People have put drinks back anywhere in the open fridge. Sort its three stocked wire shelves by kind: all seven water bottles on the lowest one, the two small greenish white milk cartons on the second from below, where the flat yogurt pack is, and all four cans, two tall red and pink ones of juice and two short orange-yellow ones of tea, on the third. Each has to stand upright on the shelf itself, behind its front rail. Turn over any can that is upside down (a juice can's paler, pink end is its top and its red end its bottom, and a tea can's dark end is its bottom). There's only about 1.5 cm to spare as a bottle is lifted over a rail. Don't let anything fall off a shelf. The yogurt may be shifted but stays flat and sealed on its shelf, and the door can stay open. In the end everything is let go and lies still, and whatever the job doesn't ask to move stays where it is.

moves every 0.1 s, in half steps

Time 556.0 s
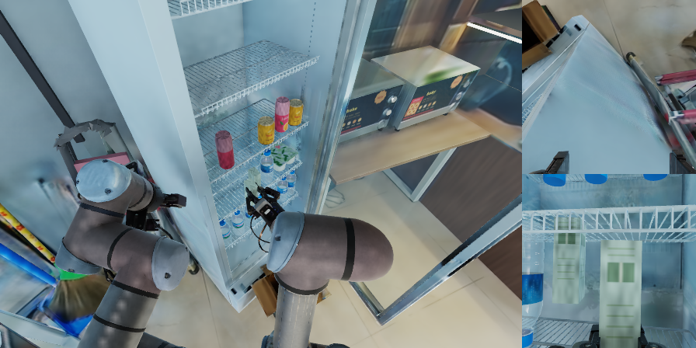C547 R489679404445499584416500445031 L430652362499588548400498501087

R437506592
R449512576
R466526550
R479540530
R488548516
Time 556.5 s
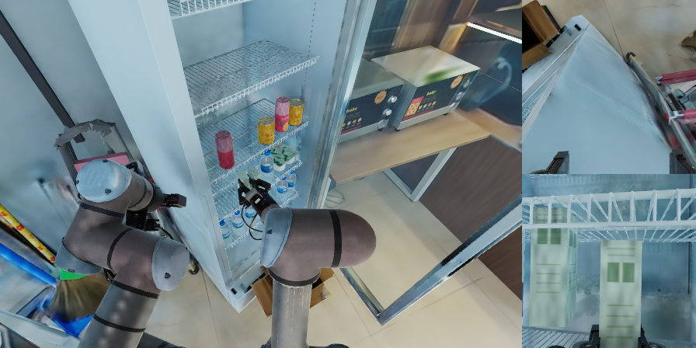C547 R482681415445500584416500445031 L430652362499588548400498501087

R494552508
R496544505
R496534503
R497522501
R499514502
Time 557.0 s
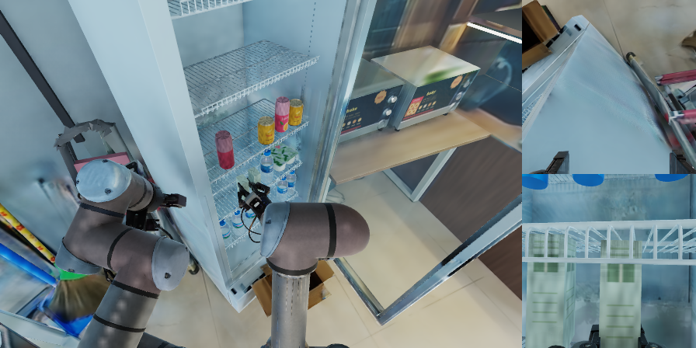C547 R481687415445500584416500445031 L430652362499588548400498501087

R500508500
R500504500
hold
hold
R500502500498500499517
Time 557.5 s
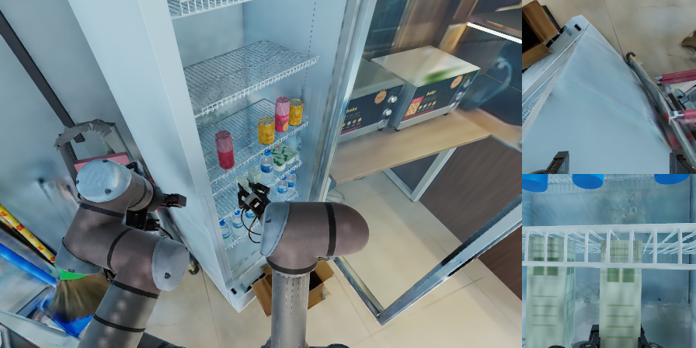C547 R481688415445500584416500445031 L430652362499588548400498501087

R500502500498500499517
R505502494498500499517
R509500485500500500517
R529496456500500500516
R548494430
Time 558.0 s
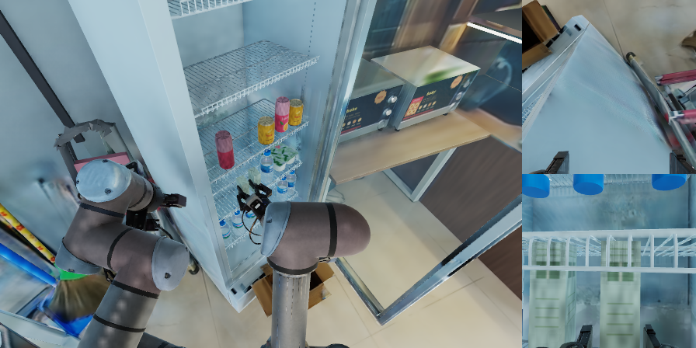C547 R483688413445501584416500445048 L430652362499588548400498501087

R577482430
R598470437
R618448489
R631430537
R636416577503500499506
